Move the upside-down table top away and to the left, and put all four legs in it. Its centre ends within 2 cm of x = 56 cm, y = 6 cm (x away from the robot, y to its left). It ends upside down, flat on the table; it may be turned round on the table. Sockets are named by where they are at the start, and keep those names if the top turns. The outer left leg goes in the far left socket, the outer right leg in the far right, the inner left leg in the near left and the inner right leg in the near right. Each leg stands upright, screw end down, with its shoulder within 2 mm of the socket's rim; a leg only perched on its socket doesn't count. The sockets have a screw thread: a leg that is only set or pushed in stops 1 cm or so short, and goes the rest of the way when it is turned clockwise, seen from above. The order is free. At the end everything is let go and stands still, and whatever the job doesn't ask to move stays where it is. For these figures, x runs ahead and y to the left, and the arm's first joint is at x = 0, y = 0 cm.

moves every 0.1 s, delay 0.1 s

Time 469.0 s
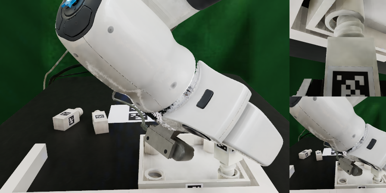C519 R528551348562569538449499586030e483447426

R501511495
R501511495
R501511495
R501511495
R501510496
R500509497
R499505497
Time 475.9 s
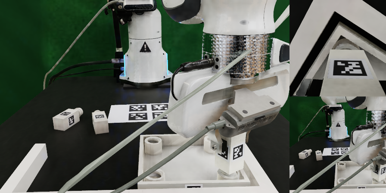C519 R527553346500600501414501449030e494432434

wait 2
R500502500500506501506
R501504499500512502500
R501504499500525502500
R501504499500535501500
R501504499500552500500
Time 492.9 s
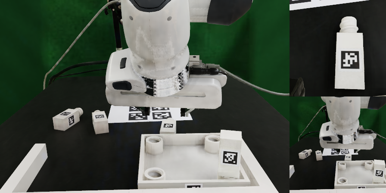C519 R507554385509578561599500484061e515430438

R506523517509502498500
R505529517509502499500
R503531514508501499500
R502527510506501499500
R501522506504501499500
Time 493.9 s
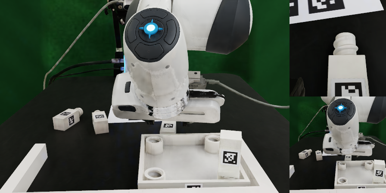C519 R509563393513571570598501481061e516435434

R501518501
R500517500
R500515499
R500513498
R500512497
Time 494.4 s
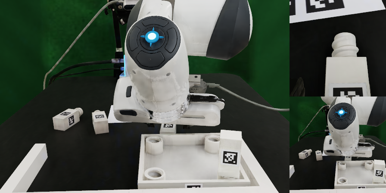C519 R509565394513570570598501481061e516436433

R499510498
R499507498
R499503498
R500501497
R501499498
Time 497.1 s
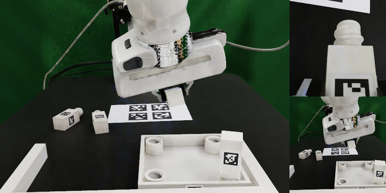C519 R511543387516587546597477510030e509417451

R505455508477483489490
R507455507477483489490
R509456505477483489490
R511457503476483489490
R515461499476484488490
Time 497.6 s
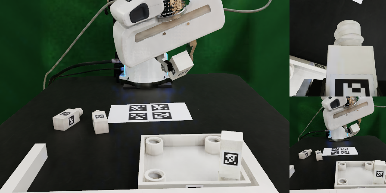C519 R514528385522594527588469536030e504408466

R518464496477485487490
R522478491477485487490
R525491487477485488490
R523510488477485489490
R520524490478484489490
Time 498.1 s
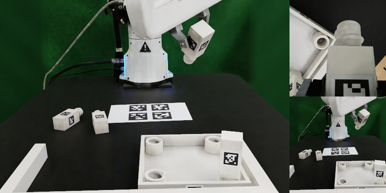C519 R522519379536593506574468559030e502405473

R515535493478484490490
R510542494478484491490
R506545495478485492490
R503545496478485493490
R499533497484489496490
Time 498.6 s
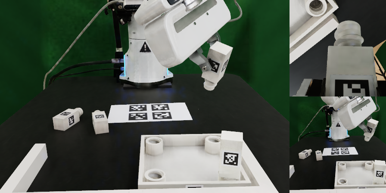C519 R529532376552585490556475579030e505408466

R497529497485490497490
R497524495486491497490
R498523495486491496490
R498518496489493498490
R498517497490493497490
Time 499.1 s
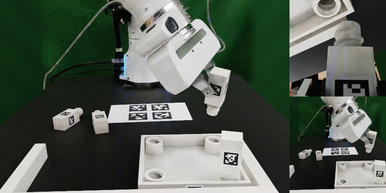C519 R529541375559579483545485588030e507412458

R499514498490493496490
R499513498490493496490
R498513499490494497490
R498511499492495498490
R498511500492495498490
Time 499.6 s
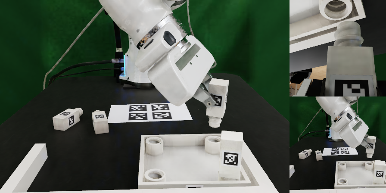C519 R529545375564574479538492592030e506414453

R499510500493495498490
R498510500493495498490
R498508500495497499490
R498506501497498500490
R498503501
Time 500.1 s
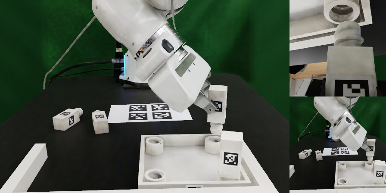C519 R529548374568570478534497594030e506416451

R499502501
R498502502
R498502502
R498502502
R498502502
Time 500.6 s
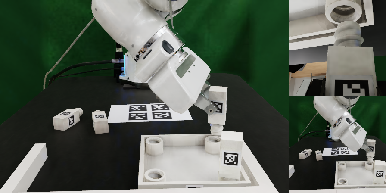C519 R529548374568570478533498594030e506416450

R498501502
R499501502
R499500502
R499500502
R499500502
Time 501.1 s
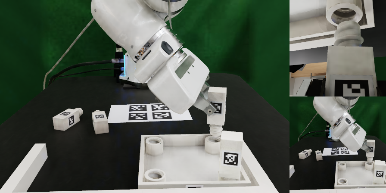C519 R529548374568570478533498594030e505417450

R498501499
R498502496
R498502496
R499503496
R499504496
R500505496
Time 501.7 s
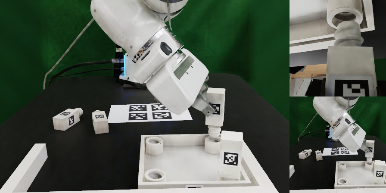C519 R528549374567570478533498594030e505417450

R500505495
R500505495
R500505494
R500505494
R500505493
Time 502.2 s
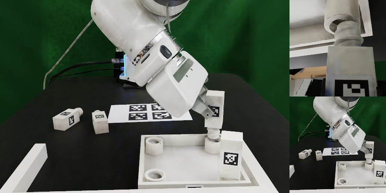C519 R528550375567571478533498594030e506417449

R500505493
R501506494
R501507495
R501509495
R501511495
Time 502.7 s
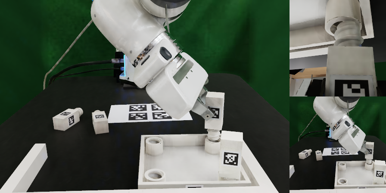C519 R528551375567570477533498594030e506418448

R501513495
R501513496
R501510495
R501506494
R500504494
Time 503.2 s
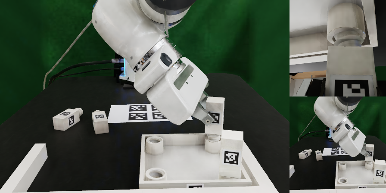C519 R528553375567570478533498594030e506419447

R500504495
R499503495
R499503495
R499502496
R500501497
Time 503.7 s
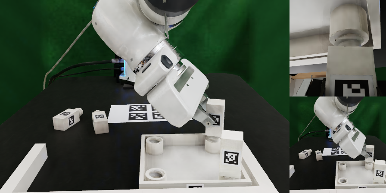C519 R528554374567570478533498594030e506420446

R500502499
hold
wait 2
R500501500500500500514
R500501500500500500511
R500501500500500500509
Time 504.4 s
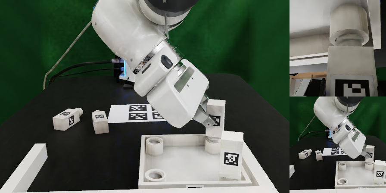C519 R528555373567570478533498594040e506420446

hold
R501496500
R501494500
R501494500502500507540
R501494501504500514540
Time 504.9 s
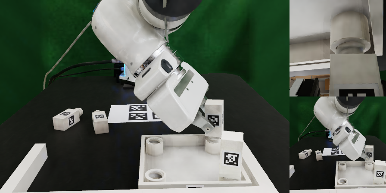C519 R528556373567571478533498594055e507421445

R502493502507500520525
R505491503509499523506
R506489503509500525500
R504489503508500525500
R502490503508501525500
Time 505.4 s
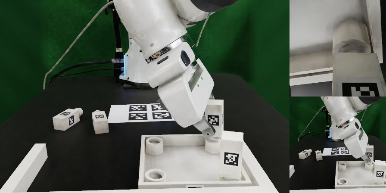C519 R529555372545588486532499595079e513420448

R499491505508501525500
R497492506508501525500
R496493508508502525500
R496493508508502525500
R496495508508502526500
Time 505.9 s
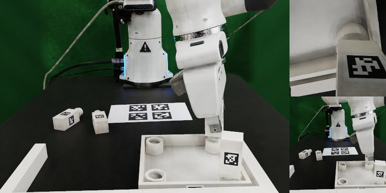C519 R530553372516599495531500595079e521419452

R496497508506502519500
R495500507504502512500
R494501505503502506500
R492501504503502504500
R492500504503502503500
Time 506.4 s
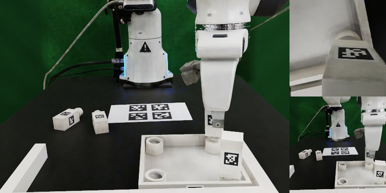C519 R530553373502600498532501595079e527419455

R494499504502502503500
R497499503
R500499503
R501500503
R500500502
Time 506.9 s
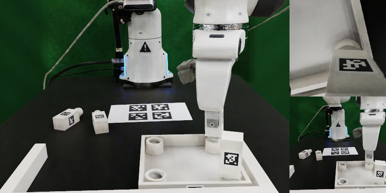C519 R529552373499600500533501594079e527419455

hold
R498500501
hold
hold
hold
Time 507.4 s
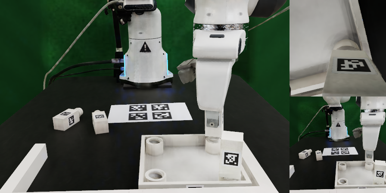C519 R529552374499600500534500594079e527419455

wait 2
R499499501500501497500
R498499502499504494500
R498499501499504494460
R500499501499503494460
R502497501499501495461
R504497501498500496481
R505496501498500496493
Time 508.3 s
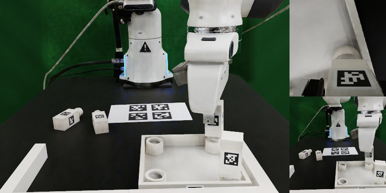C519 R527553374501600501537499593030e526419454

R505496501498500496500
R504496500499500497500
R502497500
R501498500500503500506
R502500500501506503500
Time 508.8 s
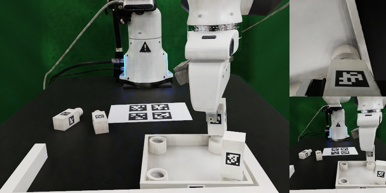C519 R528552374504600500537499593030e526419455

R502501499502508505500
R503502499502510506500
R502503499502516506500
R501504499503522506500
R500505499503531505500
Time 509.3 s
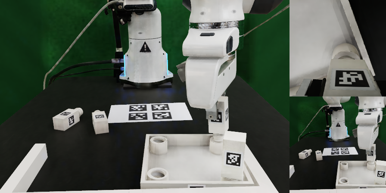C519 R529551374503600499551499586030e527418456

R500506499503539505500
R499507498503544504500
R499507498502547504500
R498508497502548504500
R498507496502548504500
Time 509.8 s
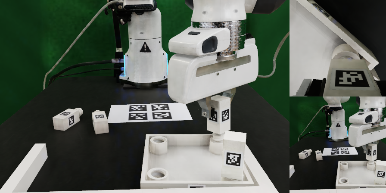C519 R529552375502600500587498549030e529419457

R498507496502549504500
R498507495502549504500
R498507495502549504500
R498507494502549504500
R498506493502546504500
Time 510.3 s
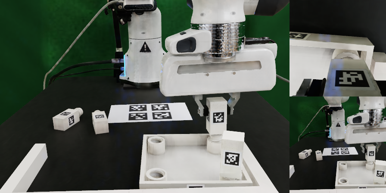C519 R529552376502600500599498490030e533420458

R498506492502544504500
R499505492502542504500
R499504491502541504500
R500504491502536504500
R500504491502531504500
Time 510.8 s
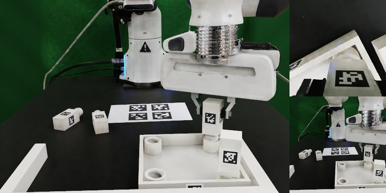C519 R528553376502600500581498441030e537422459

R500503490502521504500
R500503490501512504500
R500502490501506504500
R501502491501504504500
R501502491501503504500
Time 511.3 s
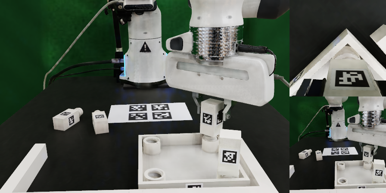C519 R528554376502600500570499429030e539423459

R501502491501502504500
R501502491501501503500
R500502493
R499502495500500502535
R499501498500500501535
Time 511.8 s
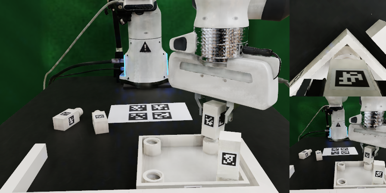C519 R529554374499600501569502428042e542425459

R499500501501500500522
R500499502
R500498502
R500498502
R500498502
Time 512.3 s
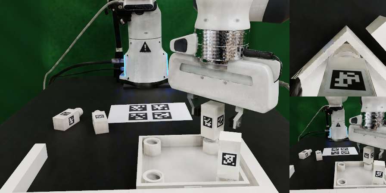C519 R528554373498600502569502428064e543426459

R500498502500477499516
R500498502501454499516
R501498502501436498508
R501497500500428497500
R500495499500424496500
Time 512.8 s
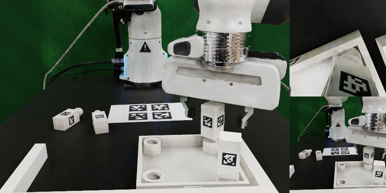C519 R528555374496600504596505471079e539425457

R500494500500422496500
R501494501500421496500
R502494502499421495500
R502495503499421495500
R501495504499421496500
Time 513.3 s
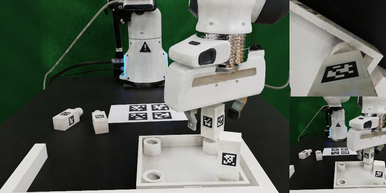C519 R528555373497600504577500564079e530422453

R501495505499421496500
R501494505499421496500
R502494505499421496500
R502494505498421496500
R502494504498421496500
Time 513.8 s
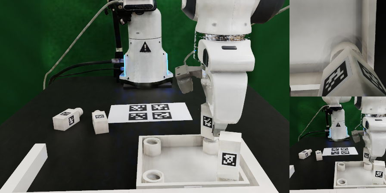C519 R528555373497600504489495599079e522421450

R502495505499421496500
R502495505499421496500
R502495504499421496500
R503494504499421496500
R503494504499421496500
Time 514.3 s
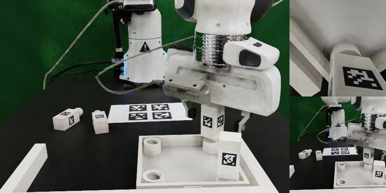C519 R528555373497600504411495545079e514420448

R503494505499421496500
R503495505499420496500
R504495505499432496500
R504495505498443496500
R504495505498463497500
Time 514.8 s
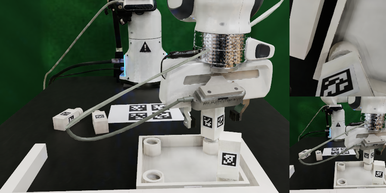C519 R527555373497600504409499458079e507420447

R505496506498478497500
R505496506498488498500
R505496506498493498500
R505496506498495498500
R504496506498496498500
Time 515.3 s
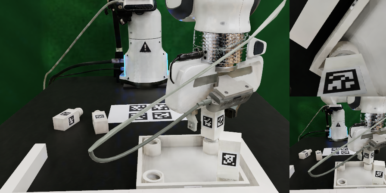C519 R528555373497600504417500444079e506419447

R503497505498497498500
R501497504
R500498502
hold
hold
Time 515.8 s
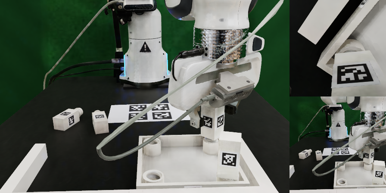C519 R528554374499600502419500442079e505418448

hold
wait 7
R498499498498495499500
R495497498496489498500
R495498498496490498460
R495499501498494499460
